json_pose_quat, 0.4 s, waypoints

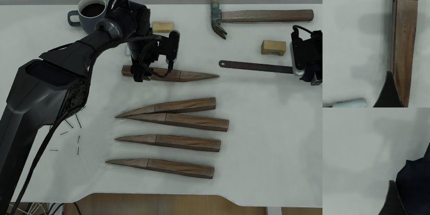R 437 -356 63, 1 2 -100, 99 13 1, 47. L 464 61 51, 2 -9 -100, -99 16 -3, 49. Camera -5 0 842, 41 3 -91, 0 -100 -3
{"right": {"position": [0.437, -0.356, 0.063], "rotation": [0.003, -0.661, -0.751, -0.008], "gripper": 0.047}, "left": {"position": [0.464, 0.061, 0.051], "rotation": [0.024, 0.646, -0.762, 0.040], "gripper": 0.049}}

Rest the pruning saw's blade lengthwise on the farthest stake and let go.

{"right": {"position": [0.438, -0.332, 0.063], "rotation": [0.002, -0.661, -0.751, -0.008], "gripper": 0.003}, "left": {"position": [0.398, 0.140, 0.061], "rotation": [0.021, 0.648, -0.760, 0.046]}}
